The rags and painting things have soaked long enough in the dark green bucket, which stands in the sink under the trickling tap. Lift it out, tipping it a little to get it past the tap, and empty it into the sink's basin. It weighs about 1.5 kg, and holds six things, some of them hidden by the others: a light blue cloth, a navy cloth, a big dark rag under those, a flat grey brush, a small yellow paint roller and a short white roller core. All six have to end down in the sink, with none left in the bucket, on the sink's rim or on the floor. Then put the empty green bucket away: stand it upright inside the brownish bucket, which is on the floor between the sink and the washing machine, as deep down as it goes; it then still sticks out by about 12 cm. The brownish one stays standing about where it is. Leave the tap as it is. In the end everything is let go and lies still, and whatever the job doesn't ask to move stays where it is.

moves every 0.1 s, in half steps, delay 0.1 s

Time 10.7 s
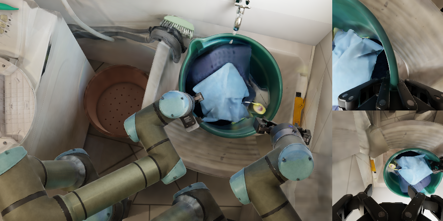C579 R581821306512588545403500525087 L520881332518596521412525461008

R498472490496502498500 L487474489508504502493
R498474490494502498500 L485474487508504502493
R495474488 L488474491506504502493
R497474488496500498500 L488472493504506502493
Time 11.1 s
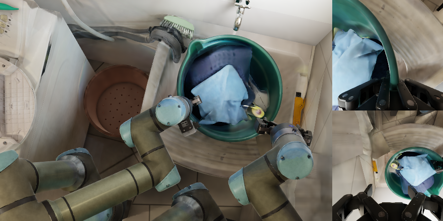C579 R581816304513590542403502526087 L518876330519595525411527464008

R497474488496500496500 L490470494502506504493
R497474488496502496500 L494466494504506502493
R495474488496502498500 L494466496502504504493
R495474488496502498500 L494468498502506504493
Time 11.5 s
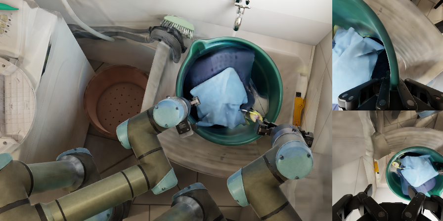C579 R580812302515590540404505526087 L516871329518595527409526468008

R495474488496500498500 L494466500500506506493
R497476488496500496500 L492468500500506504493
R497476488496500496500 L492466502500506504493
R495476486496502496500 L492468502500506504493
